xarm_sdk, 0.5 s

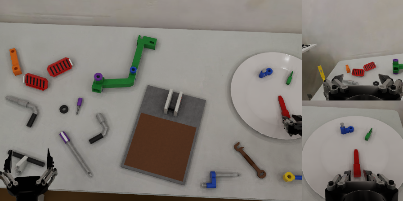R 577 -399 32, 63 12 -77, 18 -98 -1, 34. L 358 331 189, 94 23 -25, 19 -97 -18, 89. Camera 113 -1 1092, 42 3 -91, 8 -100 0
right.set_servo_cartesian([577.5, -398.9, 31.6, -179.3, -40.0, 9.7])
right.set_gripper_position(320)
left.set_servo_cartesian([357.8, 331.0, 188.6, -145.2, -72.1, -22.4])
left.set_gripper_position(850)

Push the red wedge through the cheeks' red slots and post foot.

right.set_servo_cartesian([584.9, -396.3, 20.6, -179.3, -39.8, 9.9])
right.set_gripper_position(318)
